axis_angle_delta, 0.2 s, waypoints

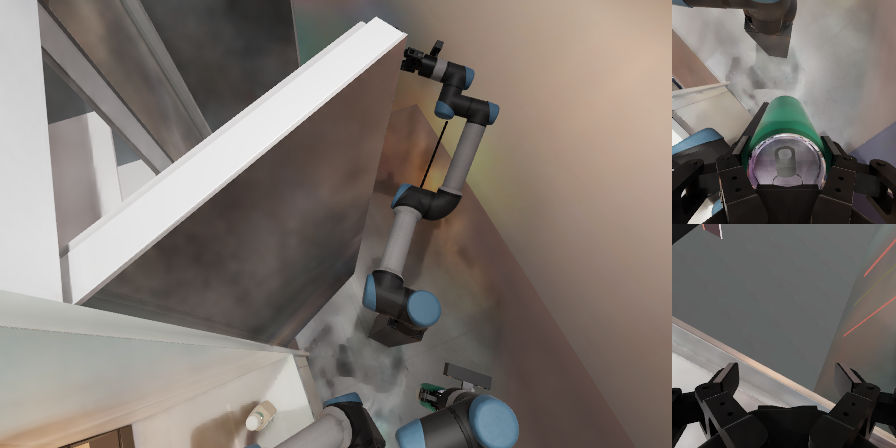R 444 -1031 672, 98 14 12, 17 -44 -88, 85. L -73 -12 651, 0 0 -100, -99 -12 0, 59. Camera 200 10 1546, 16 -35 -92, -91 -42 0

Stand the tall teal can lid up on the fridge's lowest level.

right position: -4.6 10.9 2.2; rotation: -0.54 -0.71 0.45 24.3; gripper: 8.5
left position: 0.0 0.0 0.0; rotation: -0.68 0.14 -0.72 0.1; gripper: 1.9
